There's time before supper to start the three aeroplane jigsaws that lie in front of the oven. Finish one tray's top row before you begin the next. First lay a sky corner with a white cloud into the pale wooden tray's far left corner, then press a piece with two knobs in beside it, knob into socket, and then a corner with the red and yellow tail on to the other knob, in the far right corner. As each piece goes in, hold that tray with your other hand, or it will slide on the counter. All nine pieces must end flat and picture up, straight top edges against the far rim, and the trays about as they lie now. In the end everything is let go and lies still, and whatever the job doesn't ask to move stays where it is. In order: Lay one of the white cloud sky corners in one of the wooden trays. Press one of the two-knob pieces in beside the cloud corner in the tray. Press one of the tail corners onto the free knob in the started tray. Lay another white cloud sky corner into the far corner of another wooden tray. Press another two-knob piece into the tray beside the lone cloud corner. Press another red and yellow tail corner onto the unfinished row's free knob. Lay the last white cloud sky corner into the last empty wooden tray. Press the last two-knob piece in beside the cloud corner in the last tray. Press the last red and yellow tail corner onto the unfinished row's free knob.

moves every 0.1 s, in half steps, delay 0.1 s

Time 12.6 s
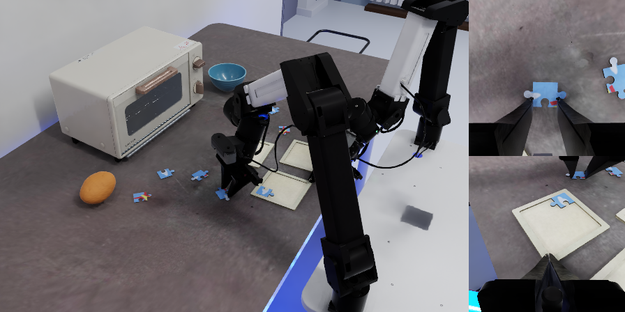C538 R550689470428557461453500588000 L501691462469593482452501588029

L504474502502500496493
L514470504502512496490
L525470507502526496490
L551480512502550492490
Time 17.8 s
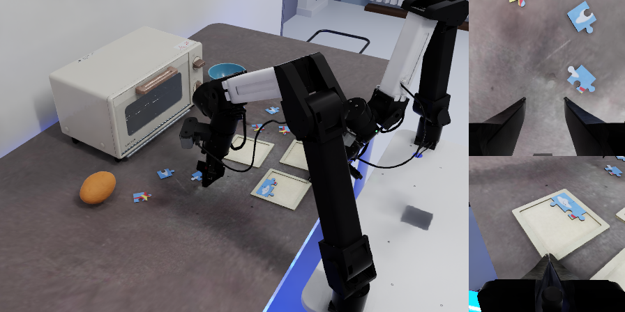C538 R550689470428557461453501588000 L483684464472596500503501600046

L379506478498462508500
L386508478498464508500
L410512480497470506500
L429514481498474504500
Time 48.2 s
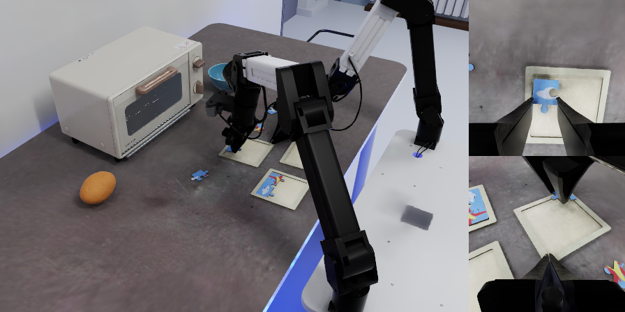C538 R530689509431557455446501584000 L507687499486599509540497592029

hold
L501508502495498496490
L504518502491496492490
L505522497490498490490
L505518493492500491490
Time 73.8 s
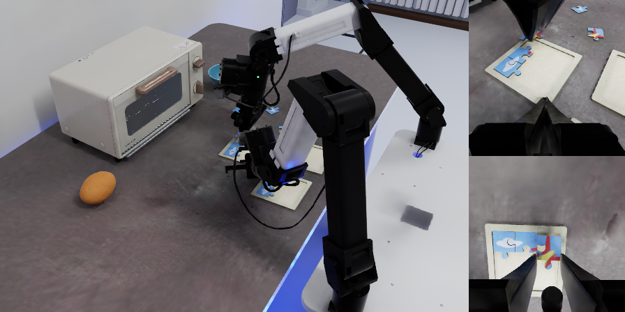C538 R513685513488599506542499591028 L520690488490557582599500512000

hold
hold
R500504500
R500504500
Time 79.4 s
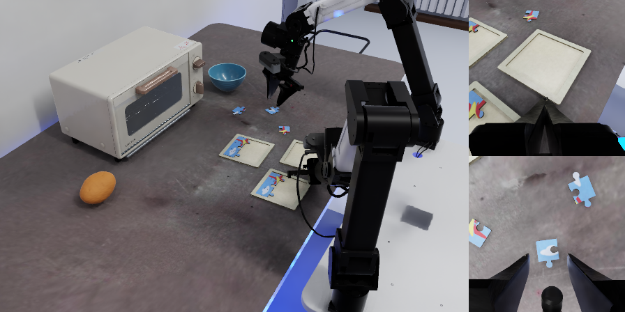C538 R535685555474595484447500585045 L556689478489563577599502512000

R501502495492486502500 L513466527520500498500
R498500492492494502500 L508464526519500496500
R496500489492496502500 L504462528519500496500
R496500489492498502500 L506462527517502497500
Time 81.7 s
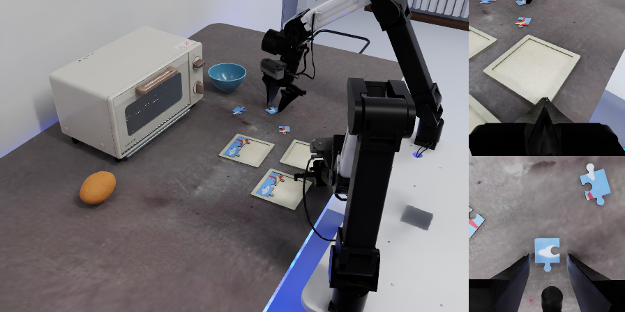C538 R535691555472594479442501581042 L559690481490556582599500512000

R507508500501498497478 L497508495
R508504498501498497488 L498506497
R508502498500500496493 L498504497
R508488498500500496493 L498504497
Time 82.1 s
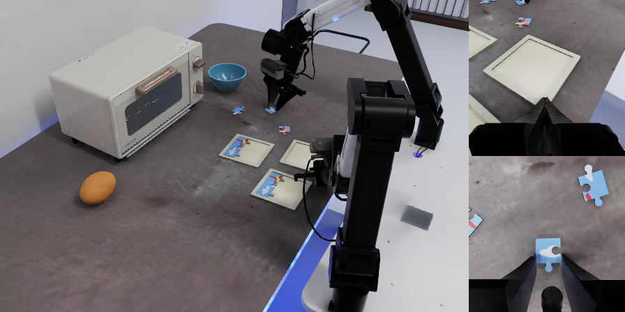C538 R534691555472594479441500581028 L559690481490557582599499513000

R509472499500500496493 L498504497
R509464479500510496490 L498504497
R504458459501522497490 L498504497
R507468417499542494490 L498504497
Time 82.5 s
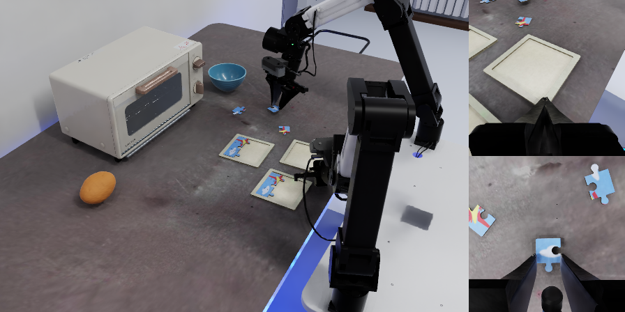C538 R537687550475594479445504584028 L559690481490557582599499513000

R514482392497558490490 L498504497
R512488382497568490490 L498504497
R510488386497574490490 L499504498
R509490388497576490490 L499504498
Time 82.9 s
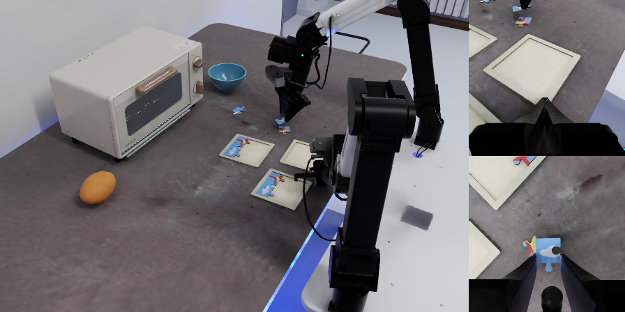C538 R541686526478596485478510597028 L559690481490557582599499513000

R511492387497576490490 L499504498
R510494390497572490490 L499504498
R509494396498570492490 L499504498
R508496419499560494490 L499504498
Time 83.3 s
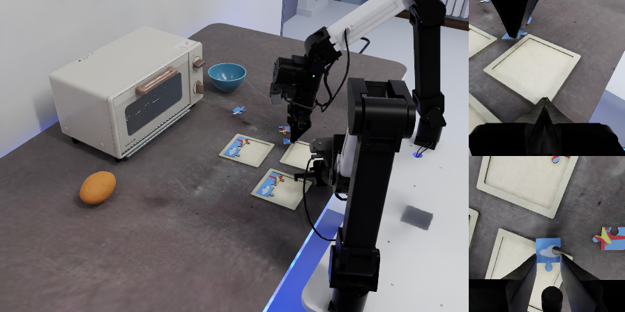C538 R545686502483598491520513597028 L559690481490557582599499513000

R504498440500550496490 L499504498
R497496467502534499490
R494494482503522501490
R490494499511514498490
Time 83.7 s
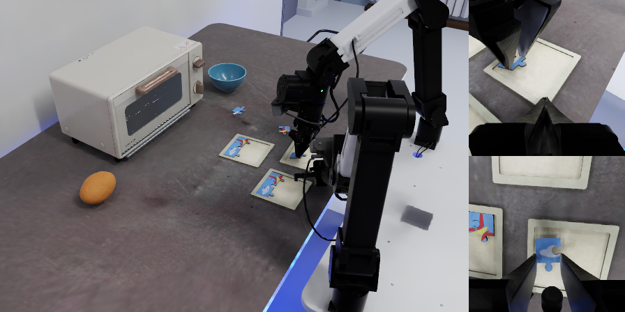C538 R547687492486599493541512591028 L559690481490557582599499513000

R489494504515508494490
R491494508512504497490
R493494508508502502490
R491492508505502504490
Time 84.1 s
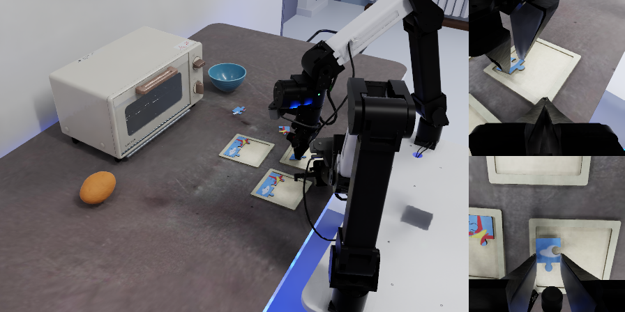C538 R547687492490600498543506590028 L559690481490557582599499513000

R491492508505502504490
R491492508505502504490
R488492507505502504490
R491494505
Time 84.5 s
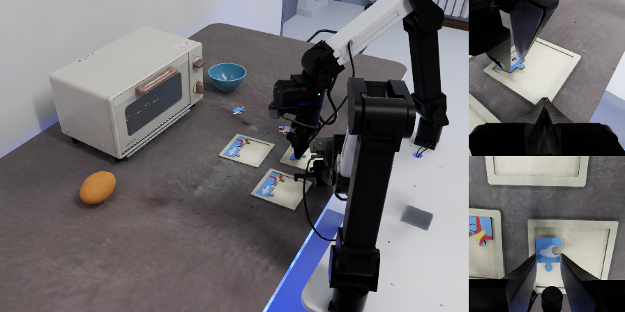C538 R546686492489599499543505590028 L559690481490557582599499513000

R495496503
hold
hold
hold
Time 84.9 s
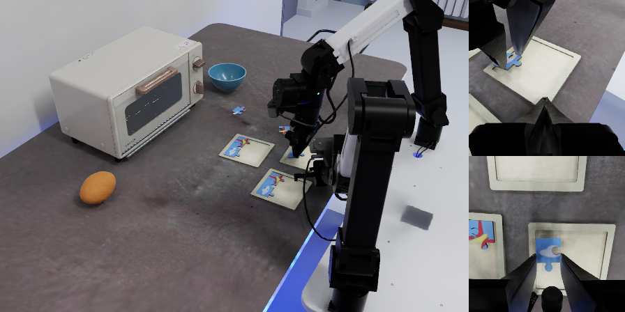C538 R546686492489599500543505590028 L559690481490557582599499513000

hold
R498508501503502501490 L500506496498500501500
R497514502504506500490 L500512493496500500500
R497516502504506500490 L501514490493500500500
R498516501 L500516488490500499500
R497512499502500499490 L500516488490500499500
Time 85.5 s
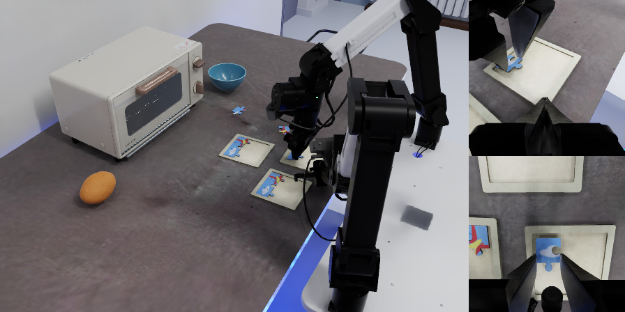C538 R545688493489599503546502589028 L559690481489557581599499513000

R496512498503500498490 L502516487493500500500
R496508498 L503516489493500500500
R491504496503500498490 L501514490493500500500
R490504494 L501514490493502500500
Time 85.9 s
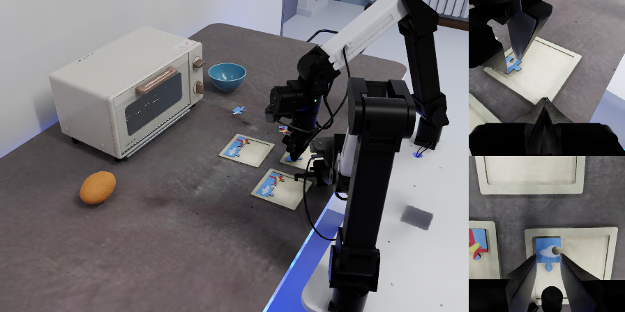C538 R544689493491599505546500589028 L559690481489557581599499514000

R491502496501500502490 L500516488493502500500
R494504497501500506490 L503514489493502500500
R494504497504500511490 L503514489493502500500
R494504497505500513490 L503514489493502500500
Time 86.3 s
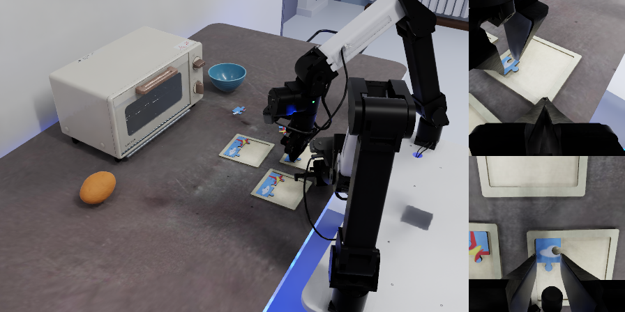C538 R544689493489599508546498589028 L559690481489557581599499514000

R495504499503500512490 L503514489493502500500
R495502499500500507514 L502510492496502500500
R495500499499500505510 L502504496498502501500
R497490499500500504508 L502500499500502500500
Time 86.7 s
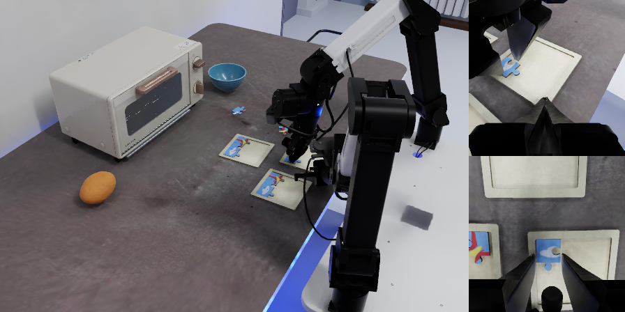C538 R543690492485598509546499589038 L559690481489557581599499514000

R504480500 L500496500503502501500
R494472522502500503508
R478468543503502505507
R455474582504504507500
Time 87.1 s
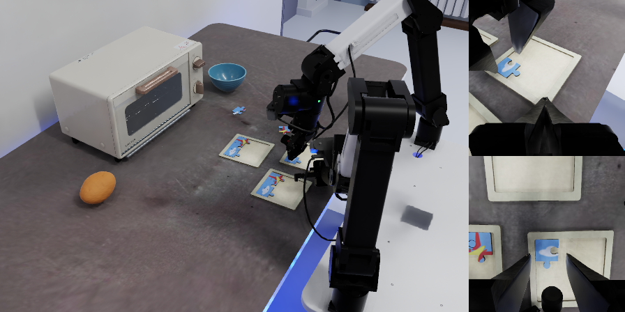C538 R542686496483598510548499588045 L559690481489557582599500514000

R440482609504504507500
R434494621506502506500
R434500617506500506500
R433500613504500507500
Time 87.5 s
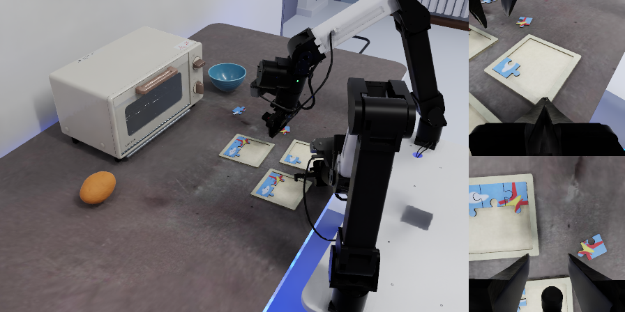C538 R530684519480597514552498585045 L559690481489557582599500513000

R432498614502500508500
R434502610502500508500
R437504603502498508500
R449508580501498506500
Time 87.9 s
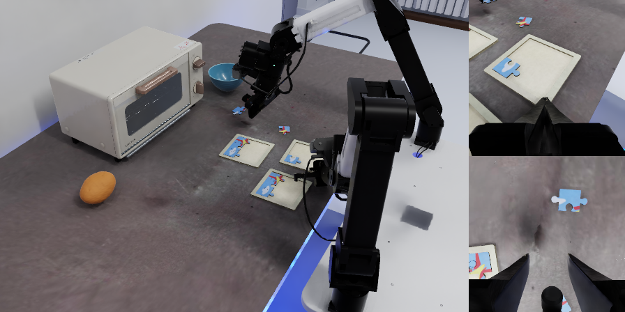C538 R517685541476595518555499583045 L559690481489557582599500513000

R460510563
R472508535499496503500
R483506519
R490504503
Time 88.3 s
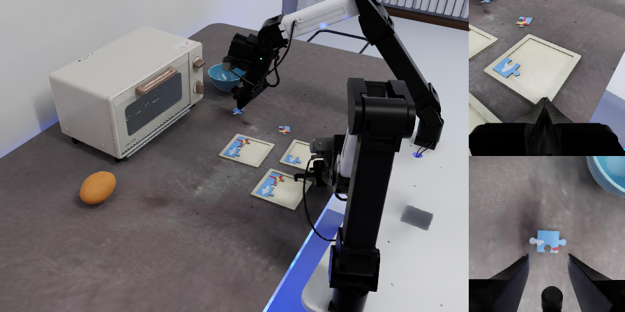C538 R512686551474595519556499583045 L559690481489557582599500513000

R495502499
R498502497
R498502497
R496502498
R496502498
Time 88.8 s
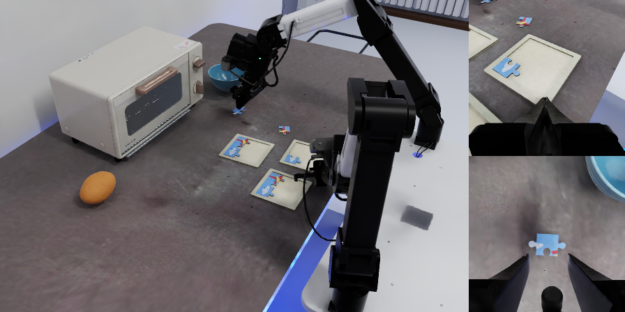C538 R512686551474595519555499583045 L559690481489557582599500513000

hold
hold
hold
hold
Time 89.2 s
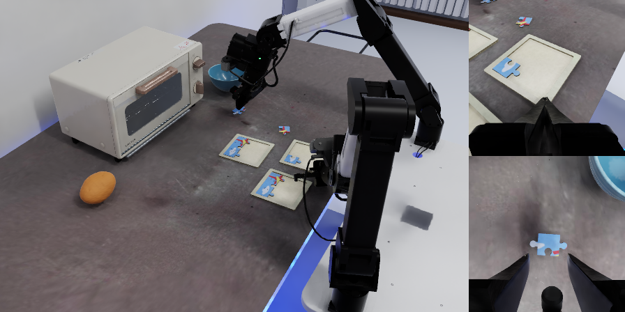C538 R511686551474595518554500584045 L559690481489557582599500513000

R500514500500508500500
R498528501500516500500
R500534500500514500500
R503534498502508499500
R503522501
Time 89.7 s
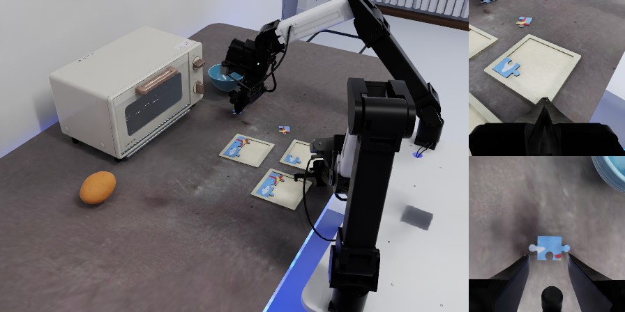C538 R511691551474595519559500580045 L559690481489557582599500513000

R501516502
R506516499501502497496
R508516498
R508514498500502496476
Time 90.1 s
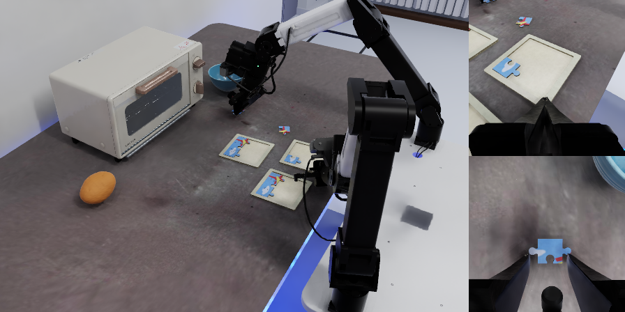C538 R510691551473594520560500580043 L559690481489557582599500513000

R510514497500500496478
R512512497500500496488
R512508497500500496493
R512488497500500496493
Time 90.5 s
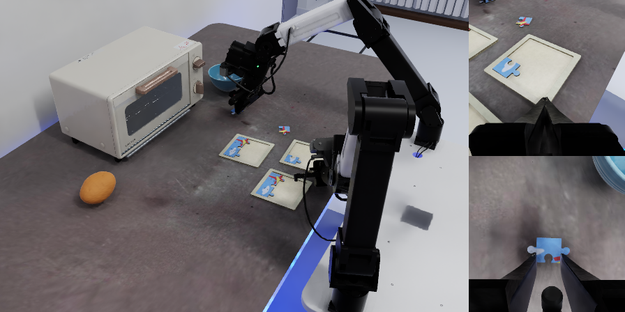C538 R510691551472594520560501580028 L559690481489557582599500513000

R512468497499500494493
R525452479497498495490
R527438463496496500490
R547448426492492498490
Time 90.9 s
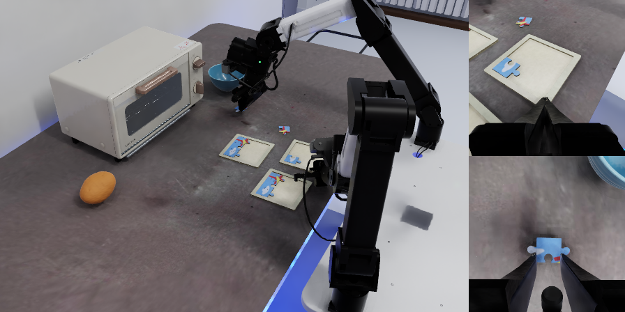C538 R513685548475595518559500581028 L559690481489557582599500513000

R567470401488490495490
R578486388485490495490
R577490390485490495490
R573492395486490496490
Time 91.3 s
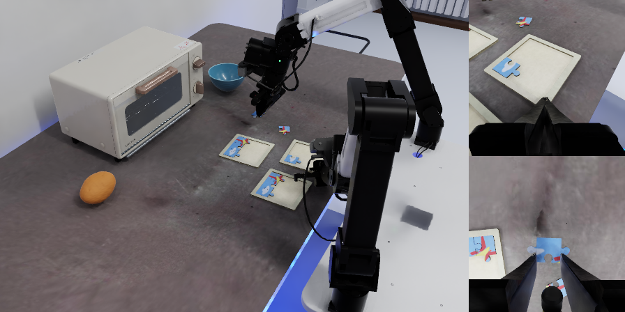C538 R528682528479597509552504585028 L559690481489557582599500513000

R573492395486490496490
R571498399487492498490
R568504403487494498490
R553512421490494499490
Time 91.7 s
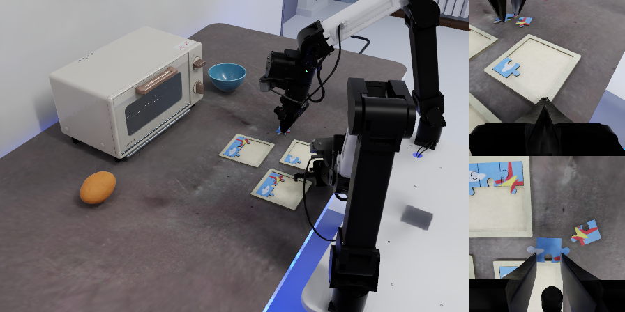C538 R543683509483599499546508588028 L559690481489557582599500513000

R540518437491496501490
R523516464494500501490
R512510477
R504502491503500498490
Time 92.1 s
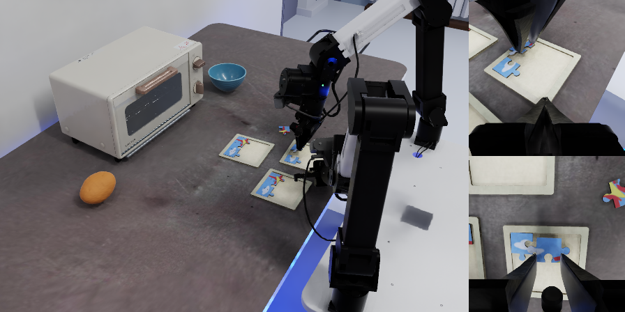C538 R549687500485599495544511589028 L559690481489557582599500513000

R501498495509500492490
R499496503509502492490
R500494504505502497490
R500494504
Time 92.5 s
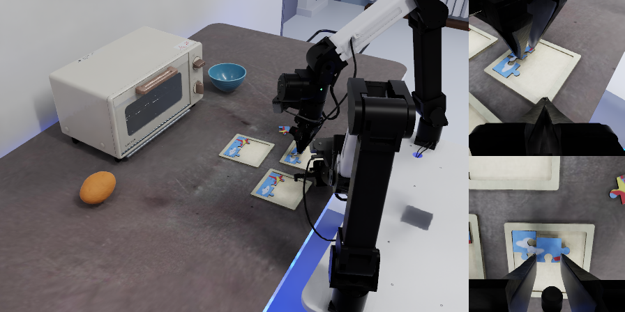C538 R549688499489599498544506590028 L559690481489557582599500513000

R499494503
R498494504
R498494504
R499494503
R499496503
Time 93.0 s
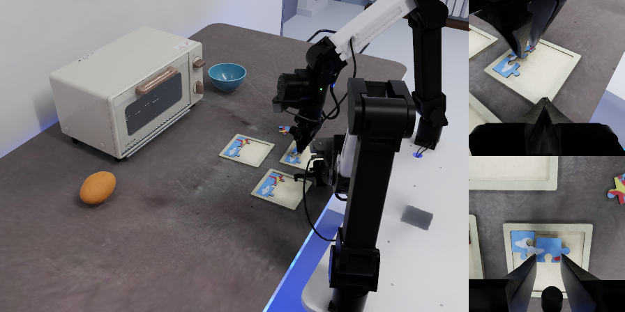C538 R549687499489599499544506589028 L559690481489557582599500513000

hold
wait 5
R498506501501496495490 L501506497497500499500
R497514502501490490490 L501510495495500499500
R498518501503492489490 L502514492493498500500
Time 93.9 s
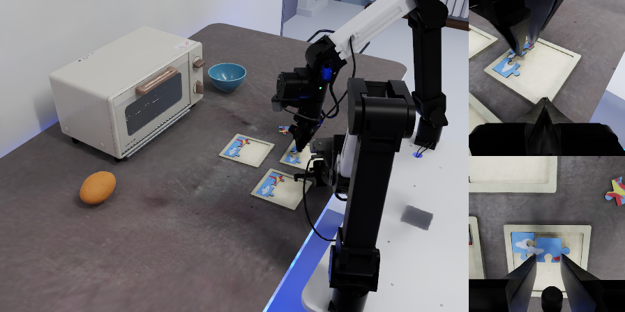C538 R548687500490600500543505590028 L559690481489557581599500513000

R501516497502494492490 L501518490490500499500
R497510495501496495490 L501514490493500500500
R494506494 L502514492495500499500
R494504497503498498490 L502514492495500499500
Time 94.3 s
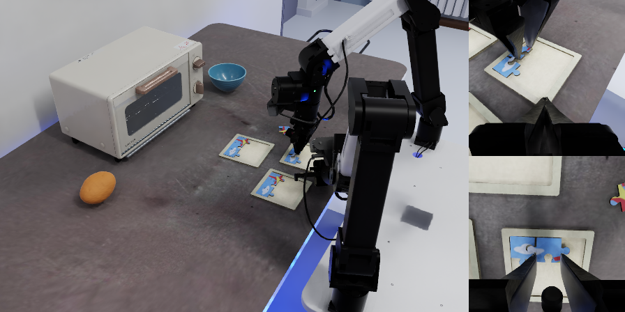C538 R547689500494600500542502591028 L559690481489558581599500514000

R494504497504498500490 L502514492495500499500
R494506497507498508490 L501514490495500499500
R496508498508500514490 L502514492495500499500
R496506500506500515490 L502514492493500500500
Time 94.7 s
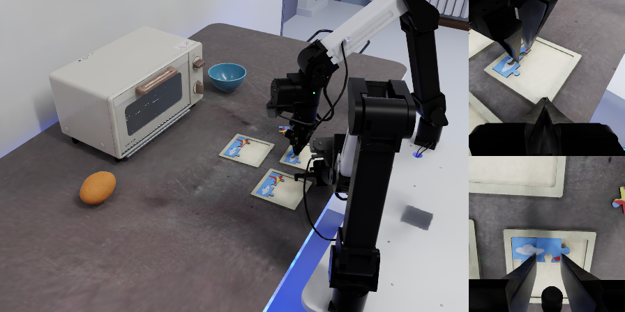C538 R547689499491599504541500591028 L559690481489557581599500514000

R496506500505500513490 L501514490493500500500
R496504500503500510514 L501510495496500500500
R496502500503500505509 L501504497500500500500
R500492500502500503508 L500500500
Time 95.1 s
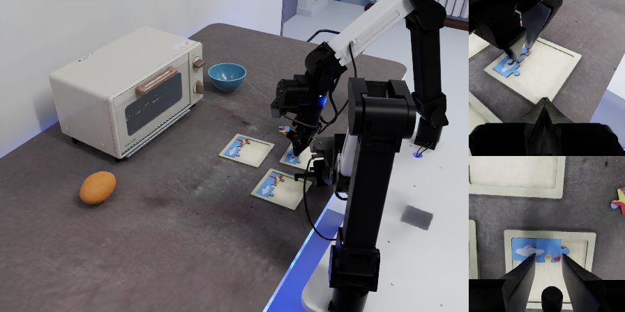C538 R546689499485599506541500591038 L559690481489557581599500514000

R506484499503500505500 L499496503503500501500
R504482507505514504508
R501486518504526500507
R494488538505550501500
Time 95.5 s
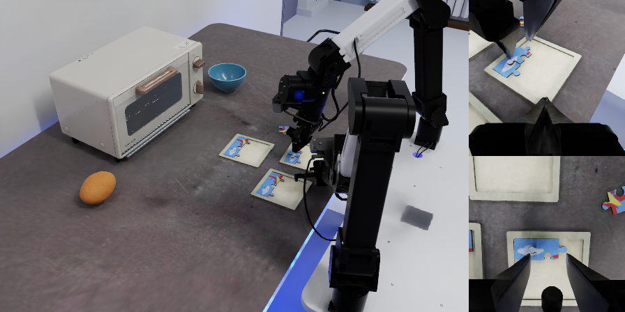C538 R546685501483598510547500588045 L559690481489557581599500514000

R488490551506570503500
R487498558508580502500
R489502557510582501500
R491506556510582501500
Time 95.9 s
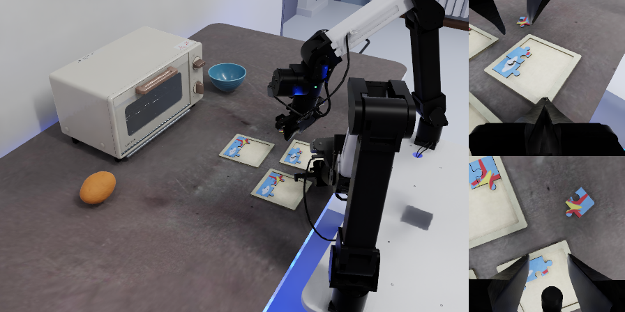C538 R543683511487597521582498557045 L559690481489557582599500514000

R493508555510582501500
R493510555510578501500
R493510552510574501500
R499510542509562499500
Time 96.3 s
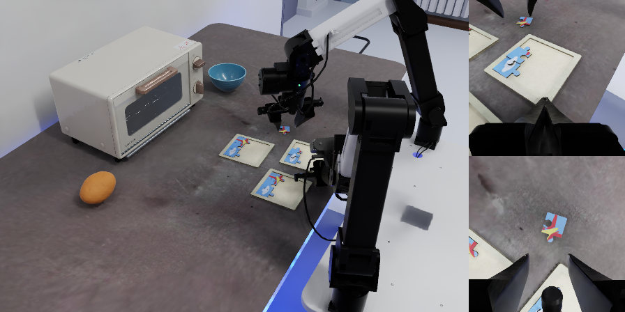C538 R539684521498595530599499511045 L559690481489557582599500514000

R501512534506550499500
R505510520505532497500
R505510513504520495500
R507508505502508496500
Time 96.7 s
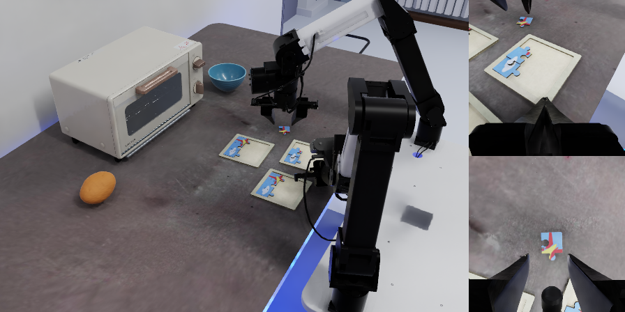C538 R538685525504594533599500487045 L559690481489557582599500514000

R507506505
R506506503
R508506502
R508506502
R508506502
R505506501
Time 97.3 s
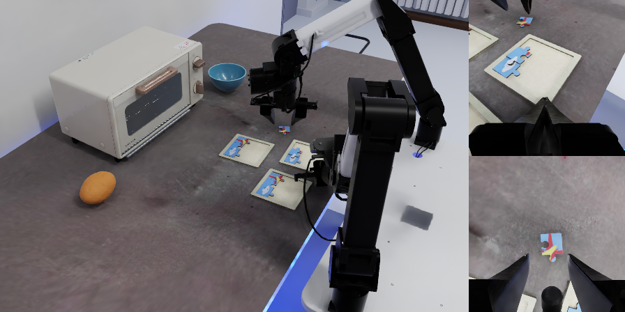C538 R539685525505594533599500486045 L559690481489557582599500514000

R505504501
R505504501
R503504501
hold
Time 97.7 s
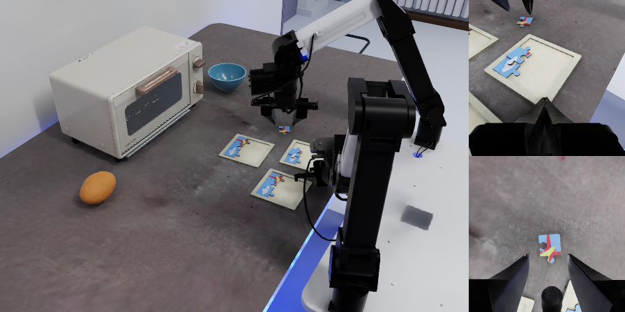C538 R539685525506594533599499486045 L559690481489557582599500514000

hold
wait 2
R504496491499488498500
R505494481499474498500
R508490463496450500500
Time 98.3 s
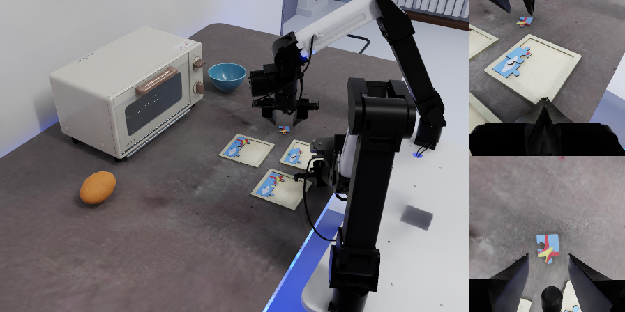C538 R541686524506594533600496492045 L559690481489557582599500514000

R508488449494432501500
R508490442493422500500
R506494439490420499500
R506498439490420499500
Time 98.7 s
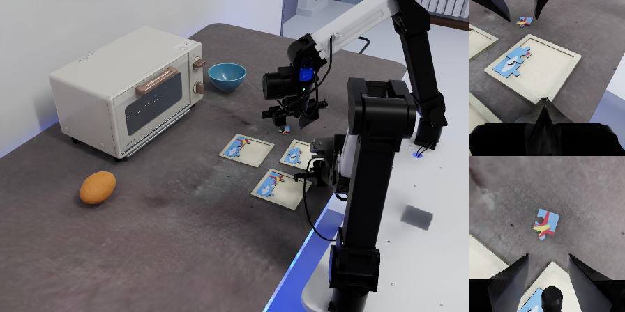C538 R544685515494595530593495536045 L559690481489557582599500514000

R507498436490420499500
R508500438490422499500
R506502439489424502500
R503502450490438503500
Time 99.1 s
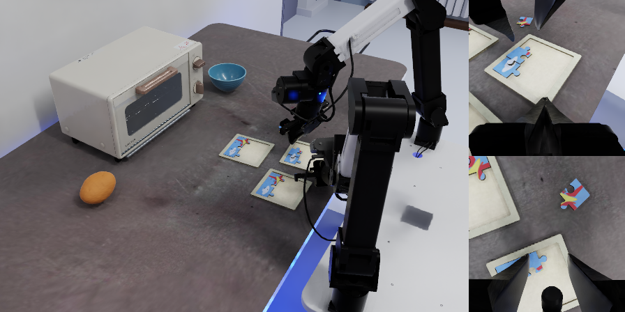C538 R548686505485597520566495575045 L559690481489557582599500514000

R498502457492448502500
R496500470493466504500
R496498477493478504500
R493494483495488503500
